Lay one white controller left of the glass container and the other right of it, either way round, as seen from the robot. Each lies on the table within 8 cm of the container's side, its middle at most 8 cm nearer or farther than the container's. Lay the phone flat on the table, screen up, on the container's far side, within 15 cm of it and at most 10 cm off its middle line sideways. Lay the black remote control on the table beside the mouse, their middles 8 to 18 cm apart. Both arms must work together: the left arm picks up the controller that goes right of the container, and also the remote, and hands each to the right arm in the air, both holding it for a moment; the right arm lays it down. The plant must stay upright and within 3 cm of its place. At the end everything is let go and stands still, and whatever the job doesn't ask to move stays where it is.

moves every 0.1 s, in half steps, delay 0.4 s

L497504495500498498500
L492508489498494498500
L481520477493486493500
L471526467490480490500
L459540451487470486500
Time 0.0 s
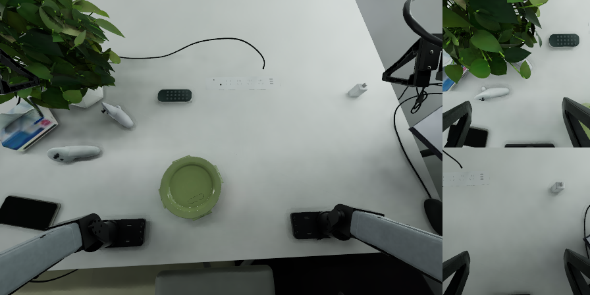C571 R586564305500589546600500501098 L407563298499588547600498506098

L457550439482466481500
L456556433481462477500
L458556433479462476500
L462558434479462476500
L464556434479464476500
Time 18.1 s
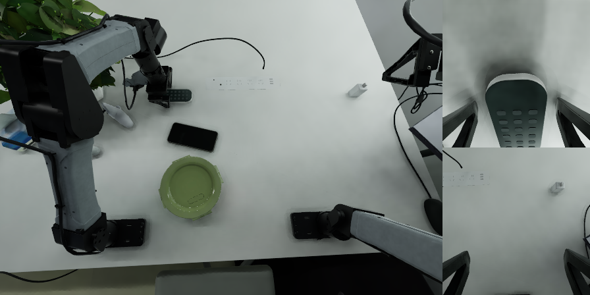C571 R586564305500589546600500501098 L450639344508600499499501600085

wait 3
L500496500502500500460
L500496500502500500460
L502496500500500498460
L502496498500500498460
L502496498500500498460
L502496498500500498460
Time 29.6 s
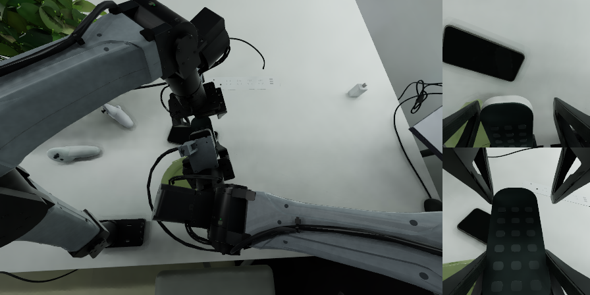C571 R491606284490554584596483522055 L488603302515599503596484522079

R703520495474528450490 L460464494506488507500
R702522491471526449490 L452462495507484507500
R702522487471526447490 L442466494510478508500
R699520486469522447490 L433478491510474510500
R676520480465518450490 L429490490509472513500
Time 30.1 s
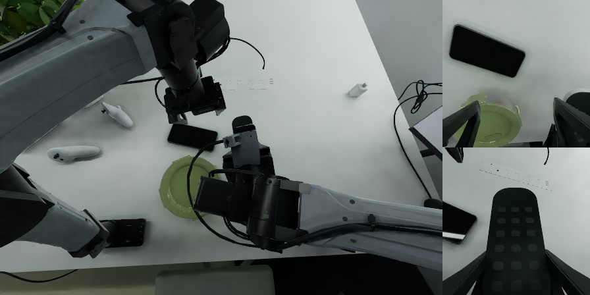C571 R519605284511561578595470511055 L486599302514599503596486523079

R654520475460516453490 L429492494509470514500
R613520465450514465490 L433492499511470514500
R589522455442516475490 L433490499513468514500
R573522446438518484490 L433490499513468514500
R564518442435520491490 L433490499513468512500
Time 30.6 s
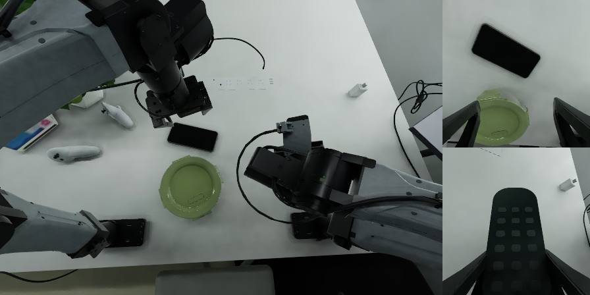C571 R553608286540566564586449499055 L477596299508599507593490535079

R559518439435520501490 L433490501513468512500
R558518435435520509490 L431492500513468514500
R555516432437518519490 L431492500513470514500
R551514430438516525490 L432492498513470514500
R545512432446512534490 L430492498513470514500
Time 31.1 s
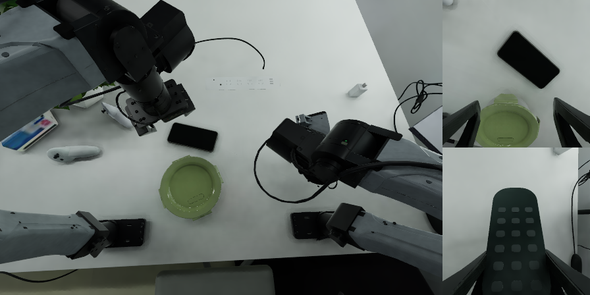C571 R568611282552578535582443503055 L466597298498599511586496551079

R541512432453510538490 L430492498513470516500
R537512433460506545490 L430492496513470516500
R533514432463504548490 L430492496513470516500
R527518431470502551490 L430492496511468516500
R522522430476500552490 L430492496511468516500
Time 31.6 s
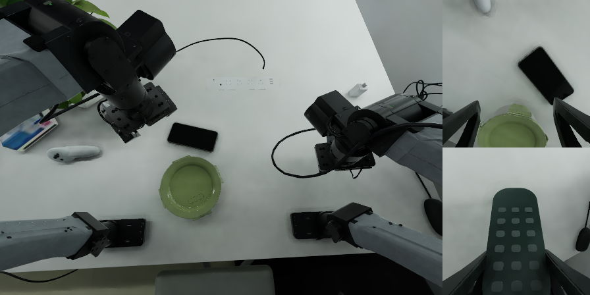C571 R579614275543590501590457501055 L454598296488598514576500565079

R517522433485498554490 L429494494512470518500
R514522438495498556490 L429498492510470518500
R509522445505498556490 L429500492510470518500
R506522450513496554490 L430502496510470520500
R504520458525496550490 L432508496510472520500
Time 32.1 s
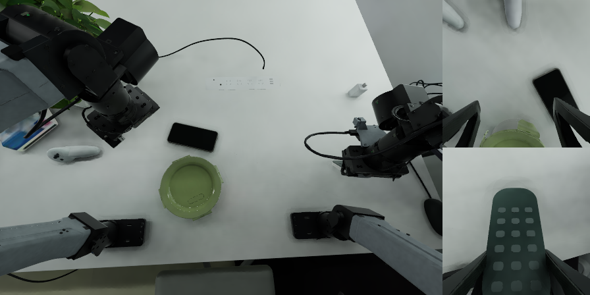C571 R592616267514598485598485490055 L442599295477596515561503579079

R503520465532496547490 L434510497511474522500
R502520471539496543490 L434512497513474522500
R501520475545496540490 L434512499513474522500
R502518481551498530490 L435510501513472522488
R503516487555500521490 L435510501513472522488
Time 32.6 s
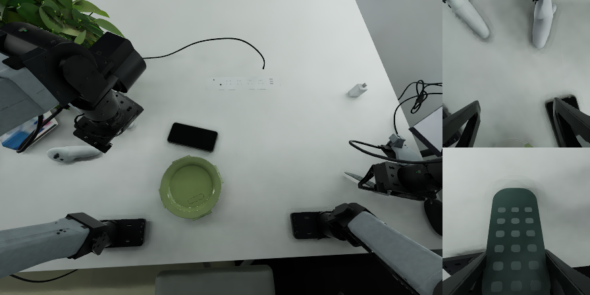C571 R601618258490599493597508478055 L432602294466593512547506588079

R504512491560502512490 L437512501513474522494
R505510497563504508490 L436514499511474524500
R508510500563506499490 L436516499509474525500
R513508503564508491490 L434516499509474525500
R516506507563512481490 L434520499507474525500
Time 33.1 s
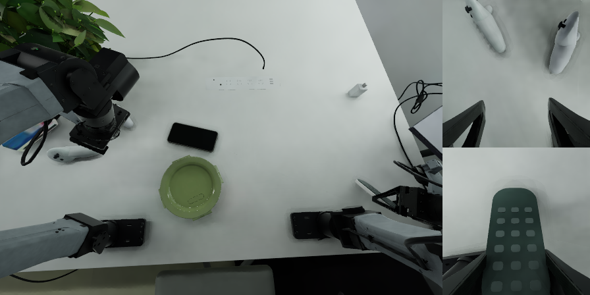C571 R610622249479596519593526473055 L422607293455589509532506595069

R520504508564516475490 L436518497507474525500
R522502510559518468490 L438516498507476523500
R527498511554520463490 L442516497505478524500
R531496512548522455490 L444514497504480522500
R533494512544524454490 L448512496504480522500
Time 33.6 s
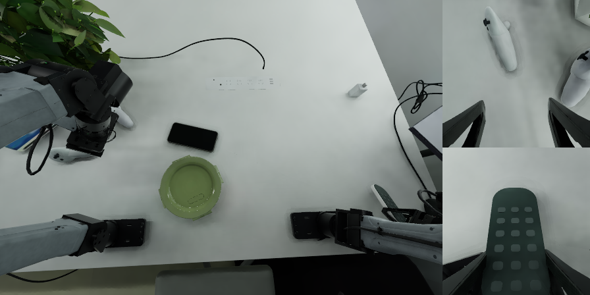C571 R618625241492586550592526470055 L411613292444583504513504599068

R533500512540524455490 L452508495504482520500
R533504514538522457490 L456506497504484520500
R522520518532516469490 L462506495502488518500
R515532522528510478490 L464504493499488516500
R507532523523506485490 L468502492499492515500
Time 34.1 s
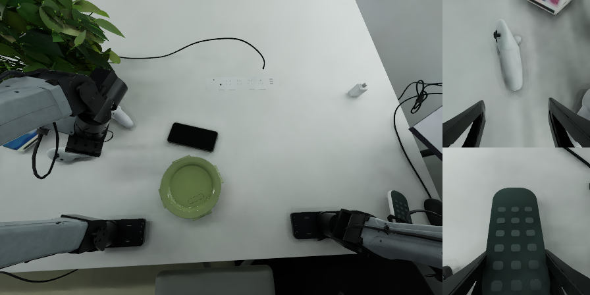C571 R625628237520575564591510460055 L404617292437578498500502600068

R501528524520506490490 L472500491498492513500
R499516523519506492490 L476498493498494513500
R495508524518504496490 L478498492496496511500
R493498524518504498490 L482496491496498511500
R489496525516504501490 L484496491496498509500
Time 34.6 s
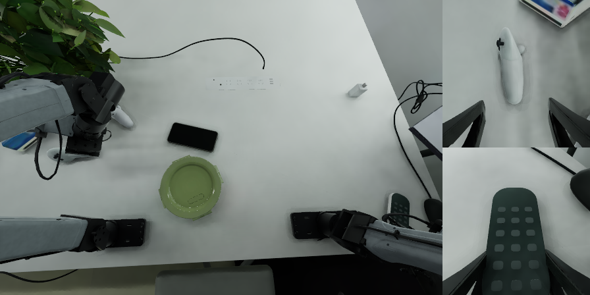C571 R629636236535565568589500455055 L399619292433574495492499600068

R486496523517502503490 L486494491496498509500
R484496524515502505490 L486494491494500509500
R482496524515502505490 L486494491494500509500
R482496522515502505490 L488496490493500507500
R482496522513502505490 L490496492495500505500
